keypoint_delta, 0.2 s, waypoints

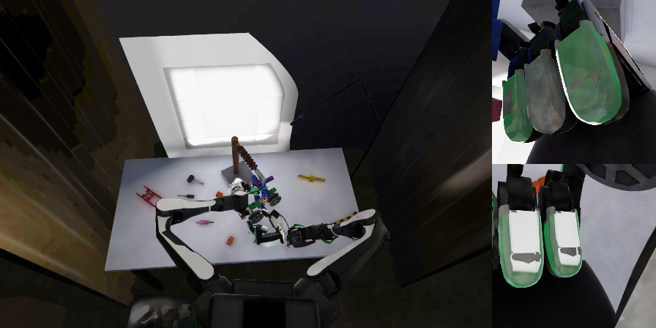R 48 1192 519, -34 43 84, 76 -39 51, 64, tips 42 120 77, 48 30 83, 24 79 11, 36 79 -5, 51 78 -21. L 46 1170 645, 78 42 45, -62 53 58, 20, tips 23 -97 66, 22 -49 70, 16 -78 7, 32 -76 -5, 50 -74 -17. Camera 1306, 0 83 56, 100 0 0

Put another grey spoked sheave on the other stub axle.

R499502501509496506490506493t500500500i500500500 L500500499507492494489508512t500500500i500500500
